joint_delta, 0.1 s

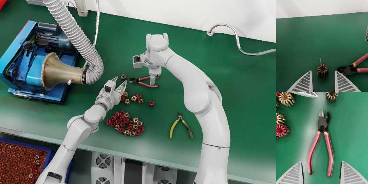R joints 36 -6 -134 -60 54 -31 61, 593 -77 65, 0 0 -100, 100 7 0, 70. L joints 73 26 15 -132 -42 63 22, 568 83 47, 77 -28 -57, -34 -94 -1, 39. Camera 58 -17 1287, 34 1 -94, 3 -100 1

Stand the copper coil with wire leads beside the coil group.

R500500500500500500500501 L493500506513501493499502
